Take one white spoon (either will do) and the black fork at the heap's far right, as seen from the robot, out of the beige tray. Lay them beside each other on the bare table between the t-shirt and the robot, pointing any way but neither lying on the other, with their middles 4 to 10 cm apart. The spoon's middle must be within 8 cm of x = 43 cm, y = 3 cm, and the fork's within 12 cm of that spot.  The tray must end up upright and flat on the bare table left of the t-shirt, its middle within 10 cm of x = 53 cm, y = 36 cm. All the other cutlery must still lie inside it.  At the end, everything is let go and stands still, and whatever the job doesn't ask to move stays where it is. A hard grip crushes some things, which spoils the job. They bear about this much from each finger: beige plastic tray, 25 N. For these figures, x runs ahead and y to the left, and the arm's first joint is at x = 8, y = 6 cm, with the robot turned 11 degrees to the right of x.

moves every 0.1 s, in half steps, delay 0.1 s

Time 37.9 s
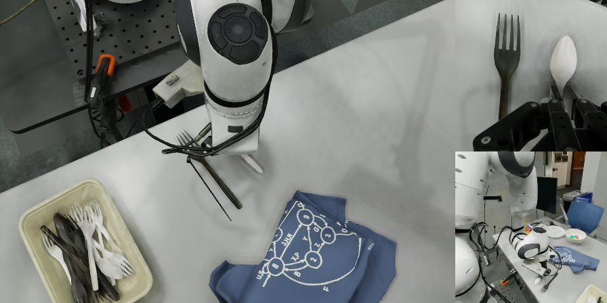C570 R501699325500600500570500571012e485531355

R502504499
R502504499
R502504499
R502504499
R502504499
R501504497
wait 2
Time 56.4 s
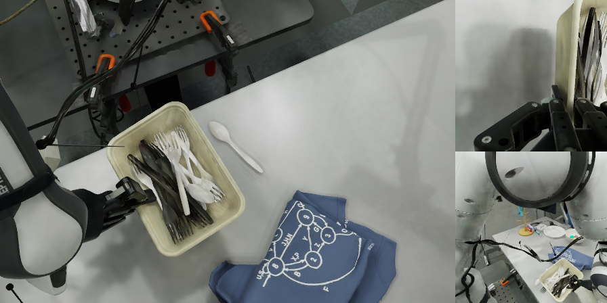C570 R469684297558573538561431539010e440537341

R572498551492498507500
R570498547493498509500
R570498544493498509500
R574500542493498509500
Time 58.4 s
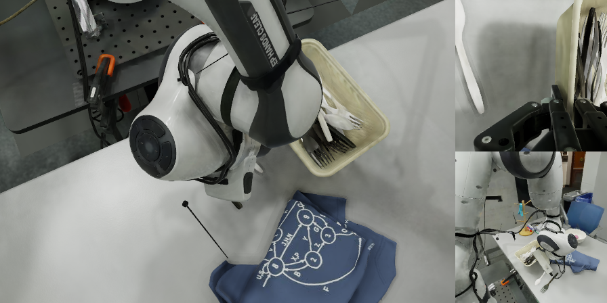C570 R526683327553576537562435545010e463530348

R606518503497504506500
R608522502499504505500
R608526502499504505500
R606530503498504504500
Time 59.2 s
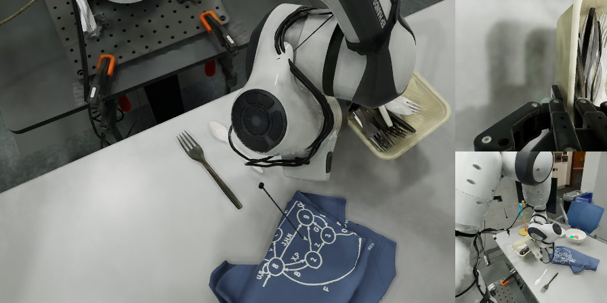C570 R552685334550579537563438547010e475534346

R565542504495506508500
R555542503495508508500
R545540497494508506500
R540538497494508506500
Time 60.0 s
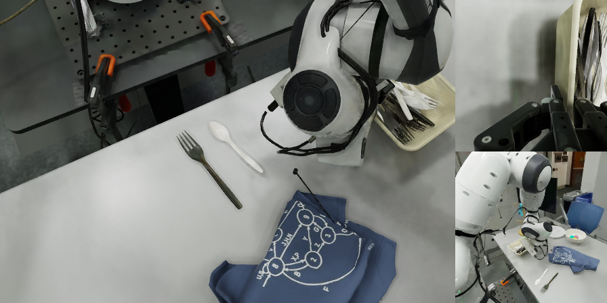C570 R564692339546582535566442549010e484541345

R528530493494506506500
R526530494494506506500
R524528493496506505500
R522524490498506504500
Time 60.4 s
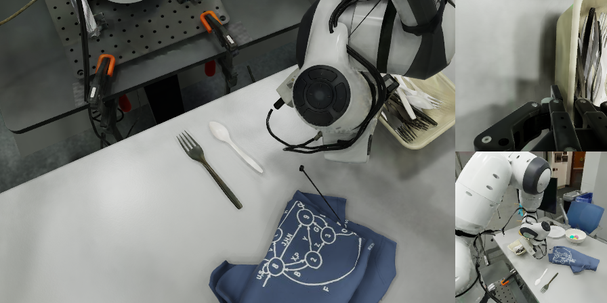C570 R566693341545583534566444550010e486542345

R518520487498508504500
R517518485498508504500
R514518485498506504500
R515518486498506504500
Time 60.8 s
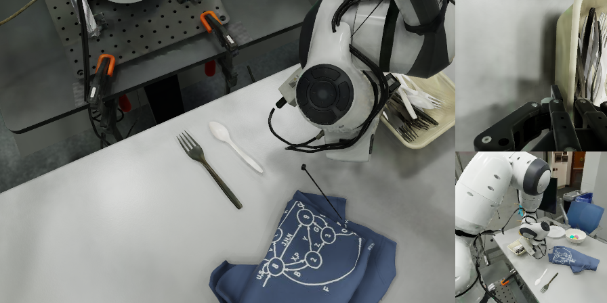C570 R566694341545583534567444549010e487543344

R515518486498506504500
R513518487498506504500
R513518487498506504500
R513518487498506504500
R513518487498506504500
R513518487498506504500
R512516488
R508514490
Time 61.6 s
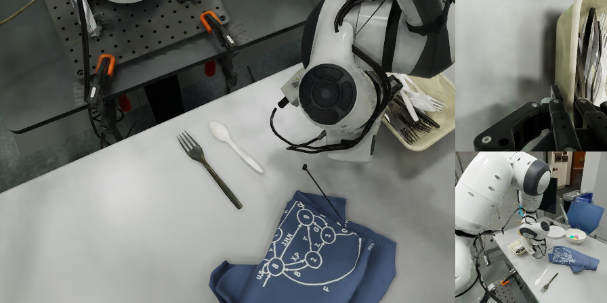C570 R567695340545583532568445548010e487543344

R503510494
R500504493
R499502494
R497500495
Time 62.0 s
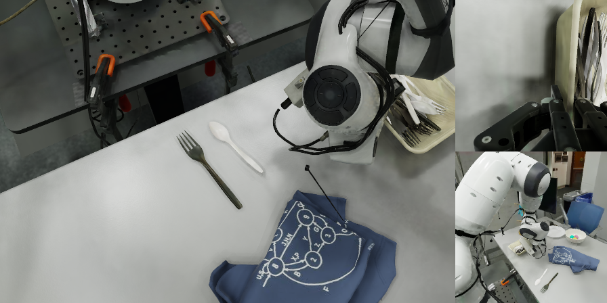C570 R568696340544584532569445548010e489545344

R498500497
R498500497
R498500497
R498500497
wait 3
R498500501500500500518
R498500501500500500518
R498498501500500500514
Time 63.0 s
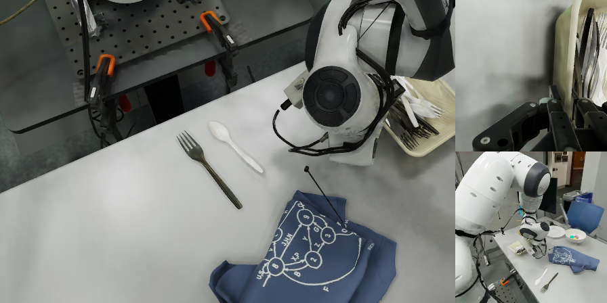C570 R568696339544584532569446548018e489545344

R498498501500500500505
hold
hold
hold
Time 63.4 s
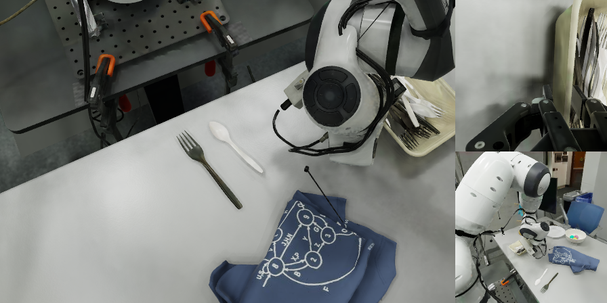C570 R568696339544584532569446548027e489545344

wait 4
R488476491
R476454484
R463432477
R455414478
R445398481499496503500
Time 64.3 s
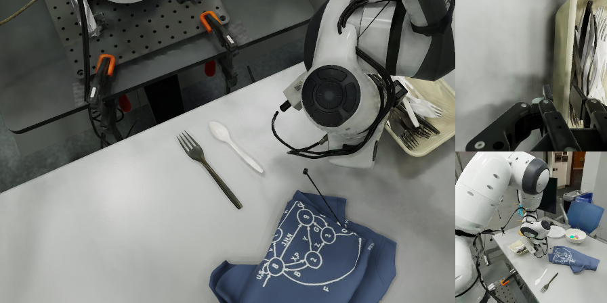C570 R567692336545584530570446548027e487541346

R439390483498496508500
R433380484495496515500
R429372486492496518500
R442402500493494516500
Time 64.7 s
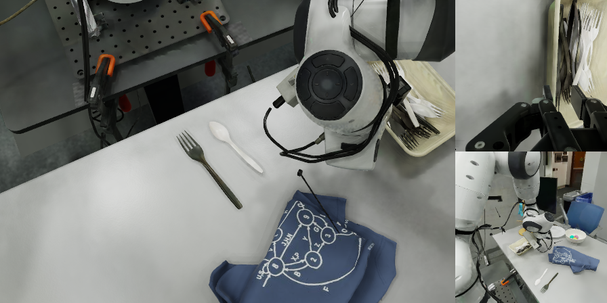C570 R562678330543586527571449549027e483531355

R456436512495494512500
R466472520501496509500
R471496522502496508500
R475504517504496507500
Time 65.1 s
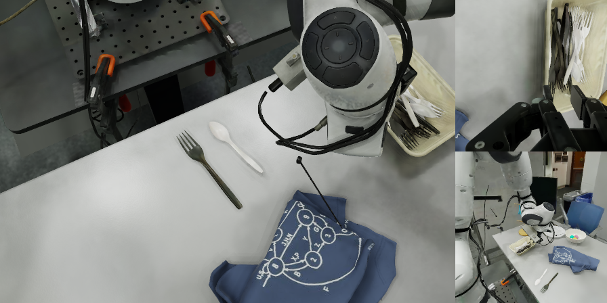C570 R559668329540589524573454550027e479522365

R478504510503494505500
R482502508504494502500
R483500510504494502500
R486500511504494502500
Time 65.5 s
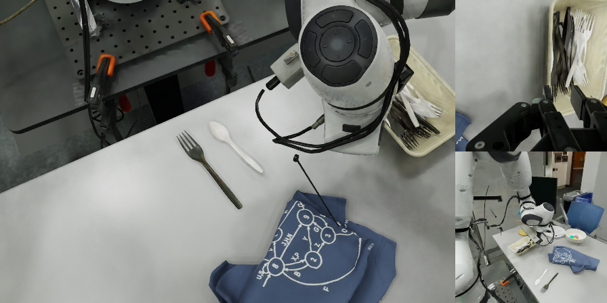C570 R558668329539589524573454550027e479522365

R486500511504494502500
R486500511504494502500
R486500511504494502500
R484500509504494502500
R486500508
R489498504
R490498503
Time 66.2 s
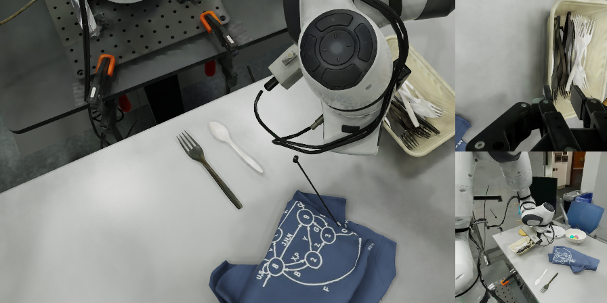C570 R557669330538589526573454551027e479522365

R492498502
R492498502
R492498502
R492498502
R492498502
R492496502
R494496501
R496496500
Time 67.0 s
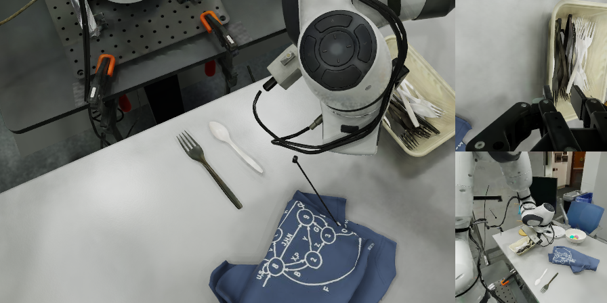C570 R556669331537589526573454552027e479522365

R497496499
R497496499
R497496499
R497496499
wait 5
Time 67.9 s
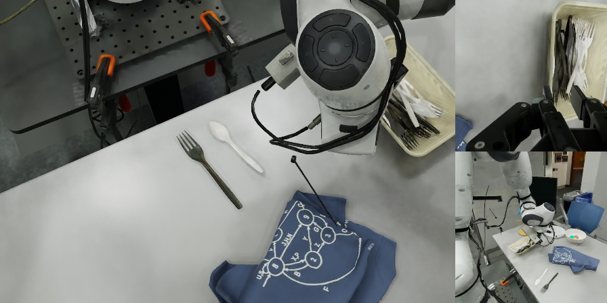C570 R556668330537589526573454552027e478522365

hold
hold
hold
hold
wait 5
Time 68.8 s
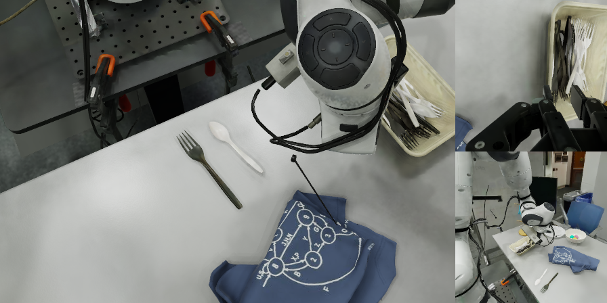C570 R556668331537589527573454551027e478522365

hold
hold
hold
hold
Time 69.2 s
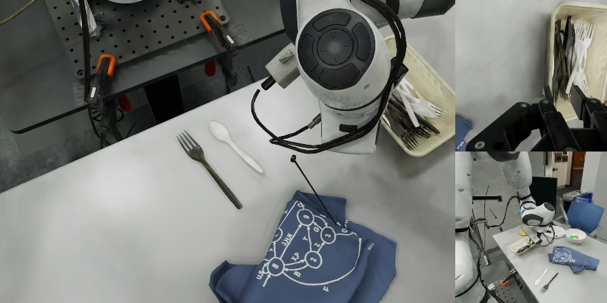C570 R556668331537589527573454551027e478522365

done
